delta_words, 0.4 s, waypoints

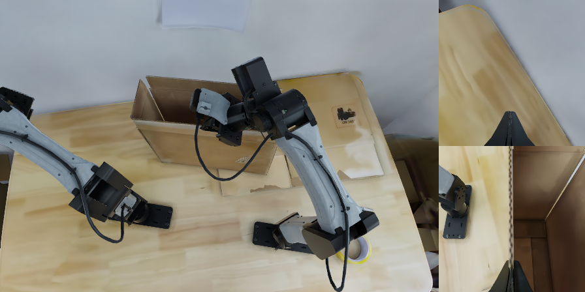R -32 626 291, -71 69 12, 14 -3 99, 2. L -484 649 343, -29 82 49, 39 -37 84, 0. Camera 970, 0 93 36, 100 0 0

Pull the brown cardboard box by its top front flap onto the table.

R left 7 up 37 away 1 tipright 1 close 2 L right 0 tipaway 0
